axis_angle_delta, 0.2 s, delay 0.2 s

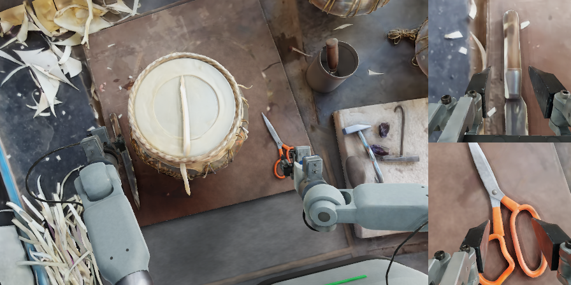R 397 -10 71, 50 -7 -86, -12 -99 1, 45. L 588 527 82, 55 4 -84, 7 -100 0, 39. Camera 339 254 1081, 15 -4 -99, -24 -97 0

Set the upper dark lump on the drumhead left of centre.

right position: -0.8 -7.2 6.2; rotation: -0.04 -0.67 -0.74 6.0; gripper: 5.0
left position: -3.6 2.7 8.4; rotation: 0.37 -0.74 -0.57 1.0; gripper: 3.8
